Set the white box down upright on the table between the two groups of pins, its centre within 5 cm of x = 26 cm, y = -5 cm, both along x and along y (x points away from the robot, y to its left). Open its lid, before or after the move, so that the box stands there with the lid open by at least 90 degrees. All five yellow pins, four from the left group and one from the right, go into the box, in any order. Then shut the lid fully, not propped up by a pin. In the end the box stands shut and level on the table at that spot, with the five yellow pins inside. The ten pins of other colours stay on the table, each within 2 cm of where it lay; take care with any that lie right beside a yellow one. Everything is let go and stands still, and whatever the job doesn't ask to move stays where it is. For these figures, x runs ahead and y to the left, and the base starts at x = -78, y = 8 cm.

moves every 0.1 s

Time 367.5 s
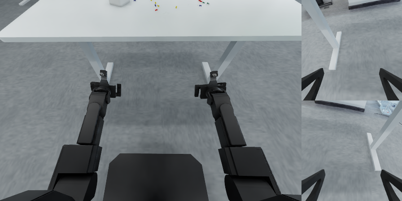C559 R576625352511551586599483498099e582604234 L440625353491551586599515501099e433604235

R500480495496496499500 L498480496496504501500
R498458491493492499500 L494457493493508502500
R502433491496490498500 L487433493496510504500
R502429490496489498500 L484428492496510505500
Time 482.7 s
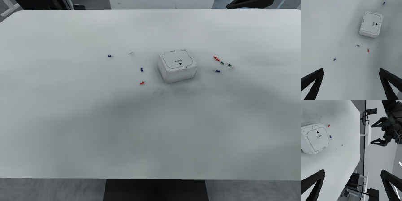C559 R544520336407534485465406503099e630515278 L475517324537591520549499413099e392473271

hold
hold
hold
hold
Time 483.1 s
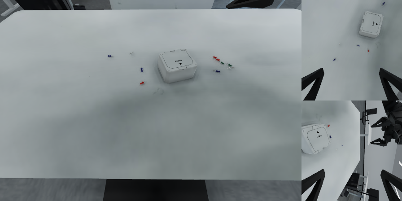C559 R544520336407534485465406503099e630515278 L475517324537591520549499413099e392473271

hold
hold
hold
hold
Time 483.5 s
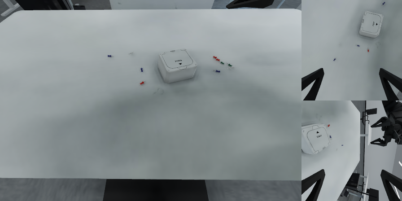C559 R544520336407534485465406503099e630515278 L475517324537591520549499413099e392473271

done
